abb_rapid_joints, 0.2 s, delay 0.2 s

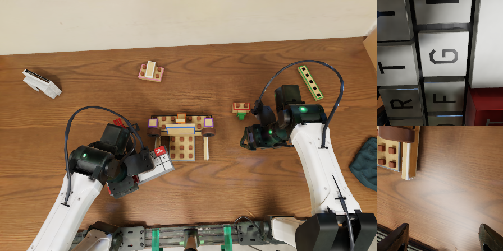R joints -1 84 71 -73 -22 -7, 262 -197 173, 6 36 -93, 11 -93 -36, 58. L joints -20 68 59 -76 2 51, 181 186 158, 5 -4 -100, -93 -36 -3, 76. Camera 48 -5 911, 35 0 -94, -4 -100 -1
T_ROB_R: MoveAbsJ [-1.3,84.1,70.9,-73.3,-21.6,-7.2], vmax, fine, tool0;
T_ROB_R: g_MoveTo 58.3;
T_ROB_L: MoveAbsJ [-19.7,68.2,58.9,-75.9,1.9,50.7], vmax, fine, tool0;
T_ROB_L: g_MoveTo 76.1;

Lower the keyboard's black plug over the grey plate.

T_ROB_R: MoveAbsJ [-1.7,83.7,72.2,-74.3,-23.2,-8.1], vmax, fine, tool0;
T_ROB_R: g_MoveTo 59.5;
T_ROB_L: MoveAbsJ [-39.8,69.5,56.7,-73.6,0.9,39.9], vmax, fine, tool0;
T_ROB_L: g_MoveTo 35.0;
